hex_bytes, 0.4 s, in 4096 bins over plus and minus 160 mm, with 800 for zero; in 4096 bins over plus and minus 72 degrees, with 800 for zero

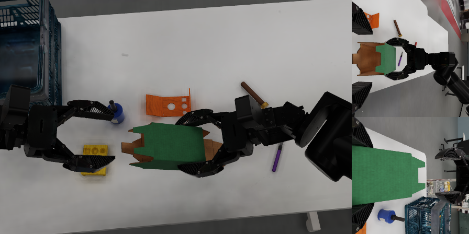R 6 791 265, -91 41 -8, -8 0 100, 81. L -124 704 256, 90 42 7, 8 0 -100, 80. Camera 905, 0 92 39, 100 0 0

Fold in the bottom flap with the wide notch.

7F88038028008008005A3800800800800800800371
